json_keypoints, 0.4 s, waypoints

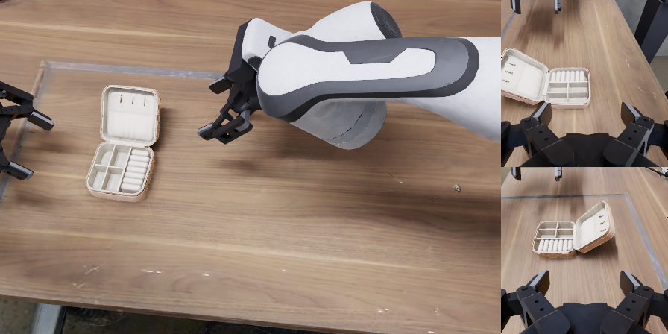R 590 158 121, 5 72 -69, 100 -7 0, 85. L 497 413 113, -6 -76 -64, -100 7 1, 85. Camera 16 39 880, 53 5 -85, 9 -100 0
{"right": {"points": [583.9, 71.0, 203.5, 538.0, 161.6, 120.8, 642.6, 154.3, 121.3]}, "left": {"points": [504.6, 504.4, 190.3, 445.0, 416.9, 113.2, 549.6, 409.1, 112.6]}}

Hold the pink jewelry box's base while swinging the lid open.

{"done": true}
